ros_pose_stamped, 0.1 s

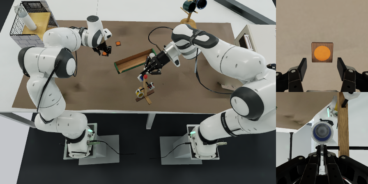R 286 -6 236, -47 78 -42, -86 -51 1, 8. L 574 290 16, -1 0 -100, -14 -99 0, 61. Camera -203 21 1079, 40 0 -92, 1 -100 0
right_pose: {position: {x: 0.2857, y: -0.0064, z: 0.2360}, orientation: {x: -0.732, y: 0.418, z: 0.470, w: 0.263}}
right_gripper: {position: 0.0075}
left_pose: {position: {x: 0.5743, y: 0.2899, z: 0.0161}, orientation: {x: 0.997, y: -0.072, z: -0.003, w: 0.001}}
left_gripper: {position: 0.0610}

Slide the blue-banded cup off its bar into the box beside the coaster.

right_pose: {position: {x: 0.2889, y: -0.0097, z: 0.2407}, orientation: {x: -0.732, y: 0.417, z: 0.470, w: 0.262}}
right_gripper: {position: 0.0003}
left_pose: {position: {x: 0.5802, y: 0.2899, z: 0.0121}, orientation: {x: 0.997, y: -0.076, z: -0.003, w: 0.000}}
left_gripper: {position: 0.0565}
